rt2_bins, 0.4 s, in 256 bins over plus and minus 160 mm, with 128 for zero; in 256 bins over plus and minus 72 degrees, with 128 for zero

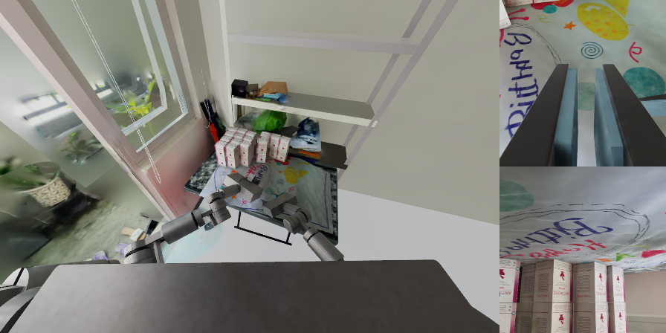R 533 -114 91, 67 37 -65, -48 88 1, 67. L 544 -37 234, 64 -55 -53, -65 -76 0, 6. Base. Camera 70 1 840, 69 -1 -72, -1 -100 0

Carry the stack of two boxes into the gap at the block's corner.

0 128 128 128 128 128 128 49 128 128 128 128 128 128 237 140 138 126
